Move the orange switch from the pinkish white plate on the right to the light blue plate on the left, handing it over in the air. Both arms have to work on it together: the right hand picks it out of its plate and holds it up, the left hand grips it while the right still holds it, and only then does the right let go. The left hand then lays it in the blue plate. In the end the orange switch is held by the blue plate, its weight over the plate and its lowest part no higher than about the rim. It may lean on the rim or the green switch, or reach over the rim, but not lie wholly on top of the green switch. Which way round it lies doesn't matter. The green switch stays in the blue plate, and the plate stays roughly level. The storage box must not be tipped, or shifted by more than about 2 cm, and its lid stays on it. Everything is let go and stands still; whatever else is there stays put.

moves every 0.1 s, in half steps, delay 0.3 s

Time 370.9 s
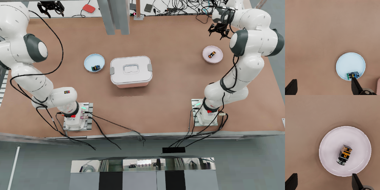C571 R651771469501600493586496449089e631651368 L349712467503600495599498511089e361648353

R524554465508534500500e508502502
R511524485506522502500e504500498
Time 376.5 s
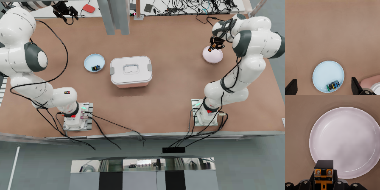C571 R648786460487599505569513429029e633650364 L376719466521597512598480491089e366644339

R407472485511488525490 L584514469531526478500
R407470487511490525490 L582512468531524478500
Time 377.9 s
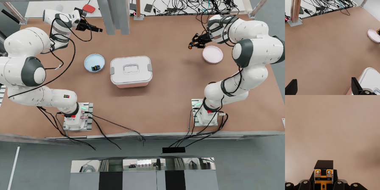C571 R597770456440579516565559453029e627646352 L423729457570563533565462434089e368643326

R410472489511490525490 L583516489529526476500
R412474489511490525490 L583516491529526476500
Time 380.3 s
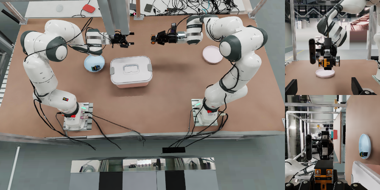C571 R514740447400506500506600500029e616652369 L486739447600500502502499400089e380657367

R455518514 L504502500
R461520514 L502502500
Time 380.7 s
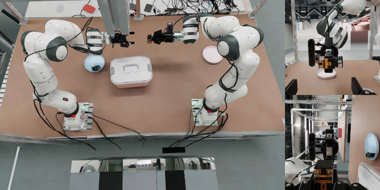C571 R507737447400501498501600502029e614654371 L487739447600500502502500400089e380657367

R467526516
R469528516494502498490
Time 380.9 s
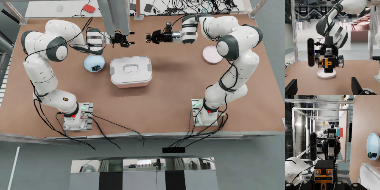C571 R506736447400500497500600502029e614654372 L487739447600500502502500400089e380657367

R469530516
R469530518494502498490
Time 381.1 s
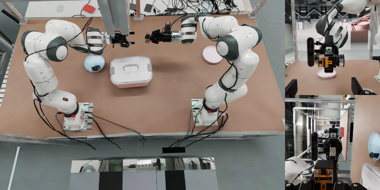C571 R504735446400499497499600502029e614654372 L487739448600500502502500400089e381657367

R475532519494504498490
R479534519494504498490
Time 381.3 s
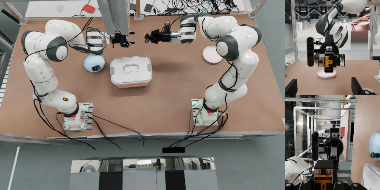C571 R503735446400499497499600502029e613654372 L487739448600500502502500400089e381657367

R483536519494504496490
R485536519494504496490
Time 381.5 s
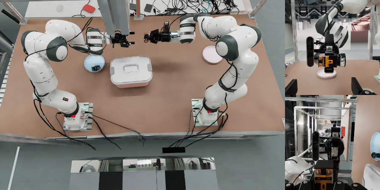C571 R501734446400499496499600502029e613655372 L487739448600500502502500400089e381657367

R485536519494504496490
R485536519494502496490
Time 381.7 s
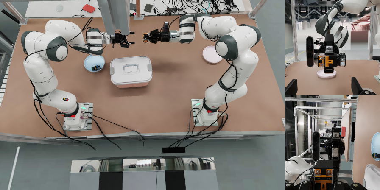C571 R501734446400498496498600502029e613655372 L487739448600500502502500400089e381657367

R487530515
R489522511
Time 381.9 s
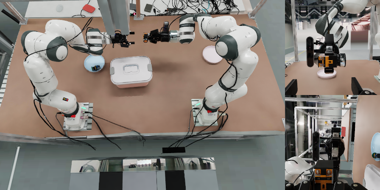C571 R501735447400499497499600502029e613655373 L487739448600500502502500400089e380657367

R496510508
hold
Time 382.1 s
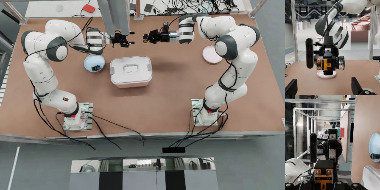C571 R500737447400500498500600501029e612656374 L487739448600500502502500400089e380657367

R502494500
R504492496
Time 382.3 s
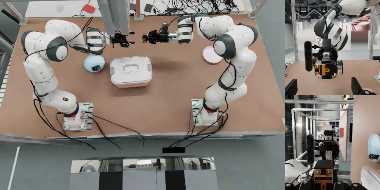C571 R499739448400500498500600500029e611657376 L487739448600500502502500400089e380657367

R504494494
R504496494
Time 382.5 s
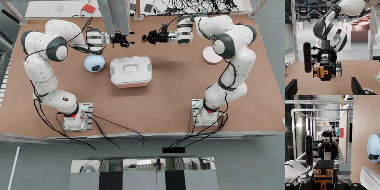C571 R499740449400500498500600500029e611658377 L487739448600500502502500400089e380657367

R504496494
R504496494
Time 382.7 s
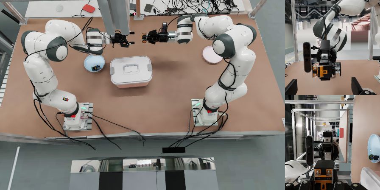C571 R499739449400500498500600500029e611658377 L487739448600500502502500400089e380657367

R504496494
R504496494
R504496494
R504498494
R504500492
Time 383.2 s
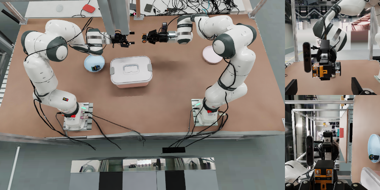C571 R499739449400500498500600499029e611658377 L487739448600500502502500400089e381657367

R504502492
R504504494
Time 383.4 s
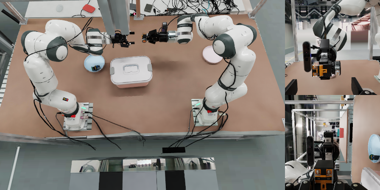C571 R499739449400500498500600499029e611657376 L487739448600500502502500400089e381657367

R502502496
hold
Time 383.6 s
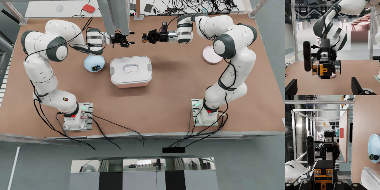C571 R499739449400500498500600499029e611657376 L487739448600500502502500400089e381657367

hold
hold
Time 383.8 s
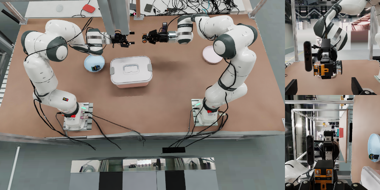C571 R499739448400500498500600499029e611657375 L487739448600500502502500400089e381657367

L520500497
L542500494
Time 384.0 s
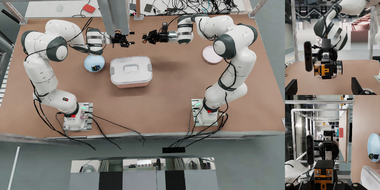C571 R499739448400500498500600499029e611657375 L487739448600500502502500400089e381657367

L562500495
L570502500
L564504506
L554508509
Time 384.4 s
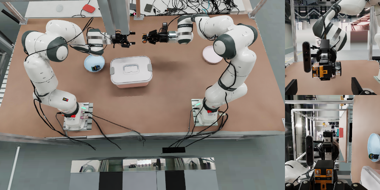C571 R499739448400500498500600499029e611657375 L489739447600500502502500400089e381657367

L543508514
L535508514
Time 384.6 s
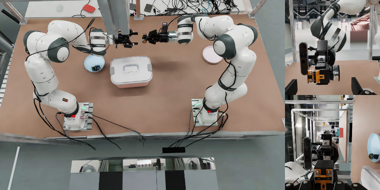C571 R499739448400500498500600499029e611657375 L494738445600500502502500400089e383658367

L531506514
L525506513
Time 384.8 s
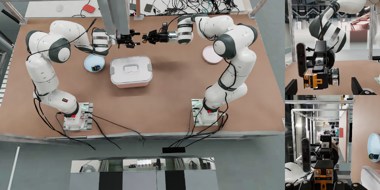C571 R499739448400500498500600499029e611657375 L499738445600500501501500400089e385658367

L523504511
L525504511
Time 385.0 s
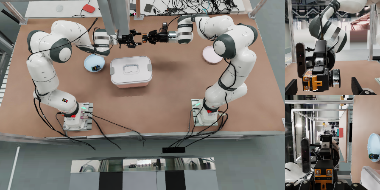C571 R499739448400500498500600499029e611657375 L500739445600500501501500400089e385659368

L524504509
L522504509
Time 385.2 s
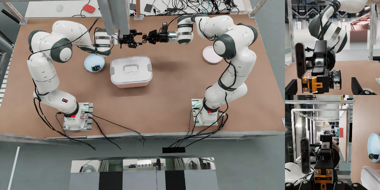C571 R499739448400500498500600499029e611657375 L502739446600500501501500400089e386660369

L518504509
L513504511
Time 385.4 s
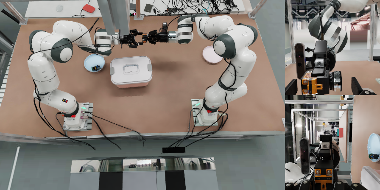C571 R499739448400500498500600499029e611657375 L503739446600500501501500400089e386660369

L511504511
L509506511
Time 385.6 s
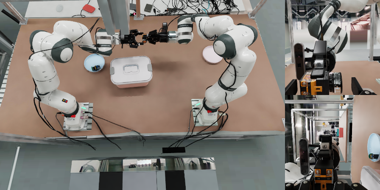C571 R499739448400500498500600499029e611657375 L504739446600500501501500400089e387660369

L509506511
L507504510
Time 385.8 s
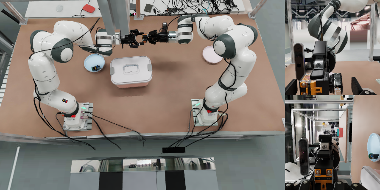C571 R499739448400500497500600499029e612657375 L504739446600500501501500400089e387660369

L508504508
L504502506
